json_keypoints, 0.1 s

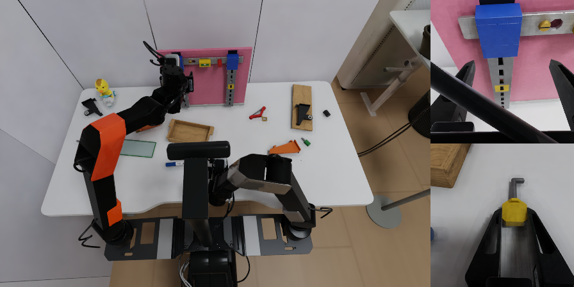R 227 -66 15, 92 -15 -36, -15 -99 2, 23. L 456 70 250, 96 -6 -29, -7 -100 0, 74. Camera -147 -32 806, 49 -1 -87, -5 -100 -1
{"right": {"points": [116.5, -48.2, 58.1, 230.3, -45.1, 14.6, 223.6, -87.9, 15.5]}, "left": {"points": [341.2, 77.3, 284.4, 452.7, 22.7, 249.8, 459.1, 116.5, 250.2]}}

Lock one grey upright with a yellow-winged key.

{"right": {"points": [126.2, -43.8, 93.4, 238.6, -46.5, 48.6, 234.9, -76.5, 51.5]}, "left": {"points": [308.0, 112.3, 319.6, 401.9, 36.9, 273.1, 430.4, 127.5, 281.6]}}
